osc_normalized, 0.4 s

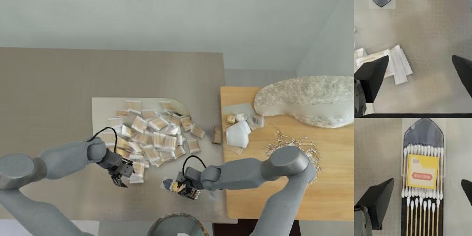R 378 -35 46, 13 40 -91, 94 -33 -1, 77. L 375 209 145, -15 -40 -90, -94 34 1, 76. Camera -1 14 1424, 49 -1 -87, 1 -100 2

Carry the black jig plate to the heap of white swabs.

[0.001, 0.008, -0.028, 0.000, 0.000, 0.000, -0.45, 0.000, 0.000, 0.000, 0.000, 0.000, 0.000, -0.55]
